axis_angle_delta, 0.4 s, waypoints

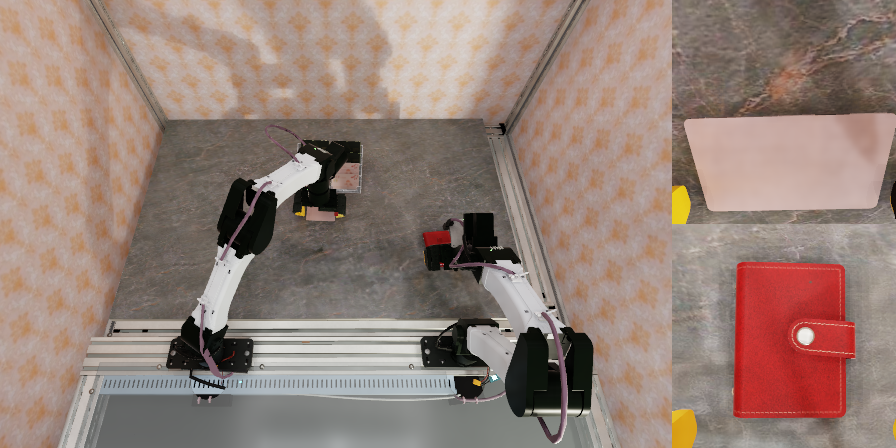R 235 -296 66, 47 5 -88, 11 -99 0, 92. L 393 47 18, -1 1 -100, -6 -100 -1, 93. Camera -160 1 943, 49 0 -87, -1 -100 0

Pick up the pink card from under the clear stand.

right position: 0.4 0.1 0.2; rotation: 0.03 -0.99 0.10 1.5; gripper: 9.3
left position: -0.2 0.2 0.5; rotation: 0.66 0.10 0.75 0.1
